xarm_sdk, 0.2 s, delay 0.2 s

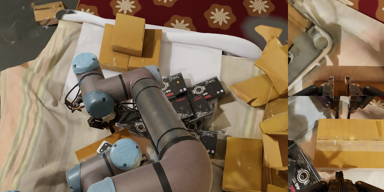R 451 106 127, -33 -21 -92, -54 84 0, 0. L 317 31 129, 5 4 -100, -54 84 0, 24. Camera 119 -44 1271, 38 4 -92, 11 -99 0
right.set_servo_cartesian([450.9, 106.4, 127.5, 179.9, -22.9, -147.1])
right.set_gripper_position(0)
left.set_servo_cartesian([317.5, 31.3, 128.8, 179.9, 3.6, -147.3])
left.set_gripper_position(230)

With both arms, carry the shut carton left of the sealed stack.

right.set_servo_cartesian([446.2, 103.7, 124.4, 179.9, -23.0, -147.1])
right.set_gripper_position(4)
left.set_servo_cartesian([322.0, 34.0, 127.9, 179.9, 3.7, -147.3])
left.set_gripper_position(237)
